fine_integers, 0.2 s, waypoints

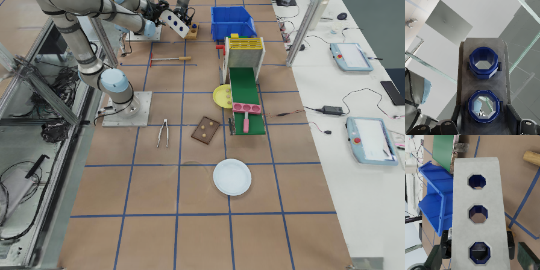R 235 115 254, 67 41 -62, -59 -22 -78, 85. L 271 120 223, -3 -96 29, 60 21 77, 55. Camera 427 -1124 998, 0 50 -87, 100 -1 -1
23458,11468,25446,-19264,12301,-4807,8539,27125,11973,22309,12444,3859,-5754,5452

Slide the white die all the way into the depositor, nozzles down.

23951,11987,24961,-19276,12331,-4937,8552,27109,11965,22314,12443,3865,-5749,1464
